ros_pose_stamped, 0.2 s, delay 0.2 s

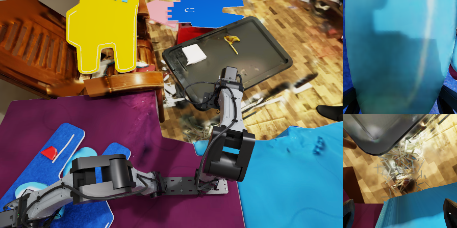R 318 -175 130, 32 -8 -95, -25 -97 0, 98. L -74 482 81, 11 35 -93, 93 -38 -3, 82. Camera -104 29 838, 48 1 -88, -2 -100 -2
right_pose: {position: {x: 0.3180, y: -0.1753, z: 0.1300}, orientation: {x: 0.978, y: -0.125, z: 0.164, w: 0.020}}
right_gripper: {position: 0.0978}
left_pose: {position: {x: -0.0736, y: 0.4823, z: 0.0815}, orientation: {x: -0.816, y: -0.547, z: -0.147, w: 0.114}}
left_gripper: {position: 0.0816}

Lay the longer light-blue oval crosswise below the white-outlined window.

right_pose: {position: {x: 0.3180, y: -0.1751, z: 0.1299}, orientation: {x: 0.978, y: -0.125, z: 0.164, w: 0.020}}
right_gripper: {position: 0.0980}
left_pose: {position: {x: -0.1334, y: 0.5003, z: 0.0746}, orientation: {x: -0.817, y: -0.541, z: -0.166, w: 0.108}}
left_gripper: {position: 0.0406}
